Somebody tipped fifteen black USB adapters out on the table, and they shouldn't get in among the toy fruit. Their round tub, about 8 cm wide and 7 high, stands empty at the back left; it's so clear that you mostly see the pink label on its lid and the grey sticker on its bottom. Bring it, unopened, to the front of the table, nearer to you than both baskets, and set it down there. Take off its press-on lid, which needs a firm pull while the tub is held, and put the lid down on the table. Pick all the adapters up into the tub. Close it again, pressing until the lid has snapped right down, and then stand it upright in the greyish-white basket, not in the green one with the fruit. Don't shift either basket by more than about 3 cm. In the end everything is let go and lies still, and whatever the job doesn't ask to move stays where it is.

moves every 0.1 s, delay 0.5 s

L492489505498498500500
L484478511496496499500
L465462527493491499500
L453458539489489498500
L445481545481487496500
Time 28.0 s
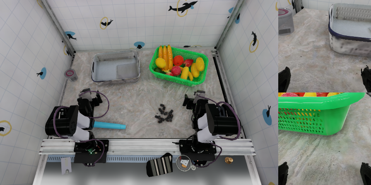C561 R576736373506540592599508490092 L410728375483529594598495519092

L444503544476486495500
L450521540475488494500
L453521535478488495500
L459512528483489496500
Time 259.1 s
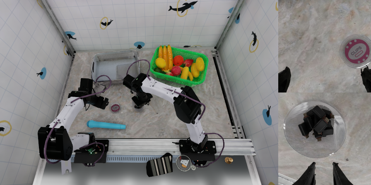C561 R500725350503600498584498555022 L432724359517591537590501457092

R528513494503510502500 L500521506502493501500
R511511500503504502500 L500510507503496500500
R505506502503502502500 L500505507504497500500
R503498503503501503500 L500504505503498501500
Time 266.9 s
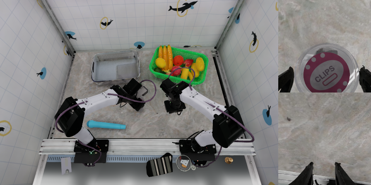C561 R538725340500600500598500518028 L488726358530591529567501425083

L498502499
L498502499
L498502499
L498502499
L498502499
L499502499
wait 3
L500502499
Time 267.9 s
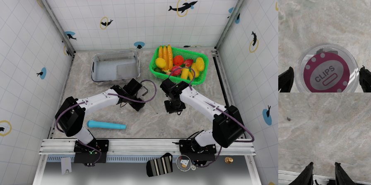C561 R538725340500600500598500518028 L488726358530591529567501426083

L500504498
L500504499
L502503500
L502504499
L500506498499500500490
L496510495497500502490
L492514492495500504490
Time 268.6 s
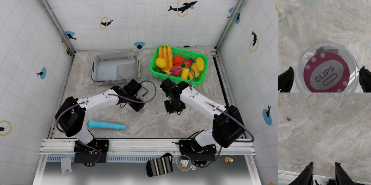C561 R538725340500600500598500518028 L487727358529591528567502426083

L489519488493500507490
L485524485492500508490
L485524485492500508490
L482527483490500510490
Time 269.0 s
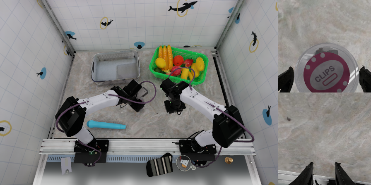C561 R538725340500600500598500518028 L487728358530591529567502425083

L480529481489500511490
L479527480489500511490
L479528480489500511490
L479528479489500511490
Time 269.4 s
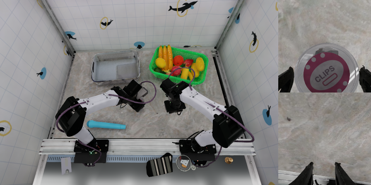C561 R538725340500600500598500518028 L488729358530591529567502425083

L477530478488500512490
L475532477488500513490
L474534475487500514490
L474534475487499514490
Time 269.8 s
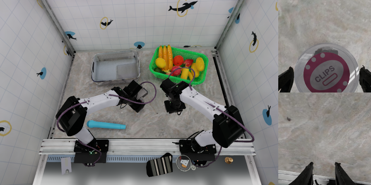C561 R538725340500600500598500518028 L487730358529591528567502425083

L474534475487500514490
L474534475487500514490
L474534475487499514490
L474534475487499514490
L474534475487500514490
L474534475487500514490
L474534475487500514490
L485521486493500507490
L495507496499500501490
L494492503500500500490
L492477508500500499490
L486454517
L482432527
L478422542501497497490
L472428546500495497490
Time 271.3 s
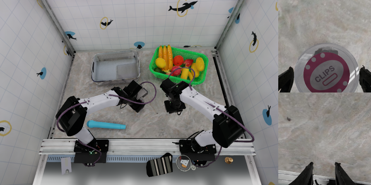C561 R538725340500600500598500518028 L487730358530591529567502425083

L462455550497490499490
L457480552495486501490
L456496555494484501490
L458496558495482500490
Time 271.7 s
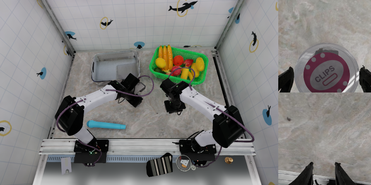C561 R538725340500600500598500518028 L483719366528591530569503428083

L460490564498481498490
L460486567500480498490
L458487566500479498490
L457490565500477498490
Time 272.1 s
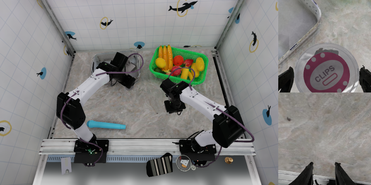C561 R538725340500600500598500518028 L471705386523590536580503440083

L461510553499480499490
L466528542498482499490
L479543520497489500490
L490546512500493499490
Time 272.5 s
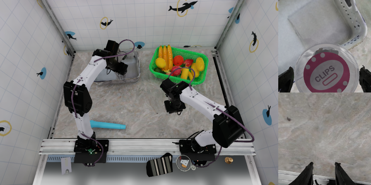C561 R538725340500600500598500518028 L457706411515591539592502460083

L497537509503496498490
L499528511506497498490
L501510516509498498490
L501504516509498498490
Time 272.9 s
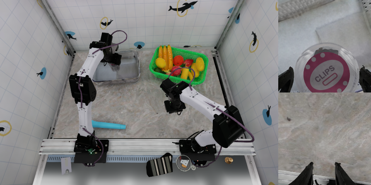C561 R538725340500600500598500518028 L446713425508592539597502476083

L499504510505498498490
L498503504
L498503500
L498503499
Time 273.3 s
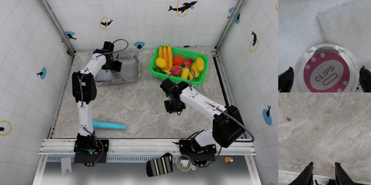C561 R538725340500600500598500518028 L445729425506593536598502479083

L498503498
L498503498
L498503498
L498503498
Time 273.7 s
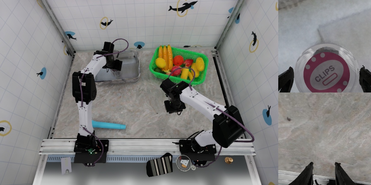C561 R538725340500600500598500518028 L445729428507591541598502479083

L499502499499500500514
L500501500499500500510
L499488497499500500508
L499475495
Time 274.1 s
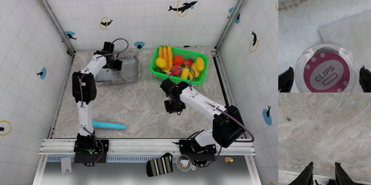C561 R538725340500600500598500518028 L445729428507591541598502480083

L497459487
L496442483
L494433473
L493425468504500498500
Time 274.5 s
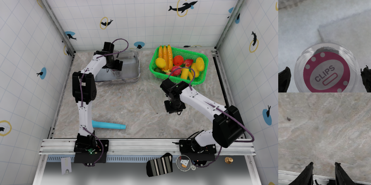C561 R538725340500600500598500518028 L445729428507591541598502480091

L493431466505500498500
L493448465
L493468470
L495479476
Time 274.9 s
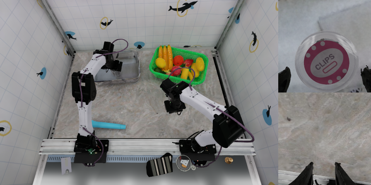C561 R538725340500600500598500518028 L444726424506593536598502480091

L496483484
L497483488
L498481491
L498480492
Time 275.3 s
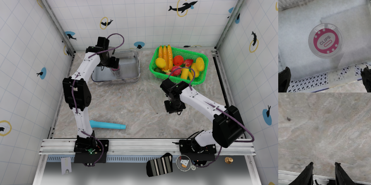C561 R538725340500600500598500518028 L443709416507591542598502480091

L498480493
L498479493
L498481495
L498487497
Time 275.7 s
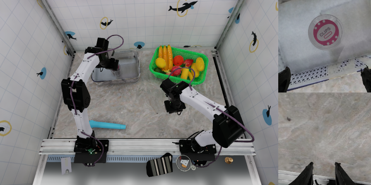C561 R538725340500600500598500518028 L442709413506592539598502480091

L499495500
hold
L501499502
L502499503
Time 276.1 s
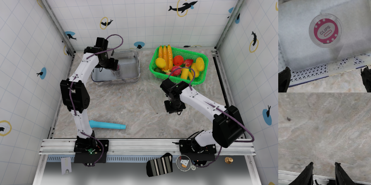C561 R538725340500600500598500518028 L442705411507591540598502480091

L501499503
L502499503
L501500502
L501502502
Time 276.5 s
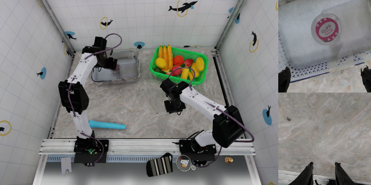C561 R538725340500600500598500518028 L441704410506591540598502480092

L501502501
L500502501
L500502501
L500502501
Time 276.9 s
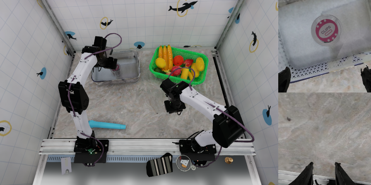C561 R538725340500600500598500518028 L441703411507591541598502480092

L500502501
L500502501
L500502501
L500502501
L500502501
L500502501
L500502501
L500502501
L500502501
L500502501
L500502501
L500502501
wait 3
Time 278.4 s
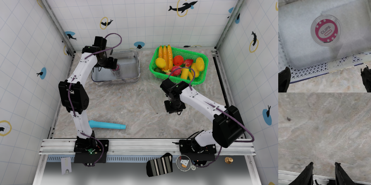C561 R538725340500600500598500518028 L442704411507591540598501480092

done
